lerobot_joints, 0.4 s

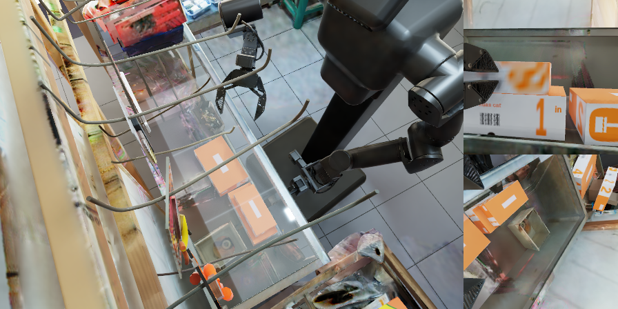R joints 8 -63 5 -154 -75 50 -23, 342 -96 115, 59 52 -62, 67 -74 0, 103. L joints 17 17 -34 -81 -70 23 38, 363 132 -140, 99 -13 -7, -7 0 -100, 11. Camera 631 282 956, -23 -32 -92, -82 58 0
{"right_j1.pos": 7.9, "right_j2.pos": -62.7, "right_j3.pos": 4.9, "right_j4.pos": -153.7, "right_j5.pos": -74.6, "right_j6.pos": 50.4, "right_j7.pos": -22.7, "right_grip.pos": 100, "left_j1.pos": 17.4, "left_j2.pos": 17.5, "left_j3.pos": -34.4, "left_j4.pos": -80.8, "left_j5.pos": -70.2, "left_j6.pos": 22.7, "left_j7.pos": 37.7, "left_grip.pos": 10}

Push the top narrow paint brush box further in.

{"right_j1.pos": 7.9, "right_j2.pos": -62.7, "right_j3.pos": 4.9, "right_j4.pos": -153.7, "right_j5.pos": -74.6, "right_j6.pos": 50.4, "right_j7.pos": -22.7, "right_grip.pos": 100, "left_j1.pos": 15.8, "left_j2.pos": 18.0, "left_j3.pos": -35.8, "left_j4.pos": -80.3, "left_j5.pos": -69.3, "left_j6.pos": 23.3, "left_j7.pos": 37.6, "left_grip.pos": 9}
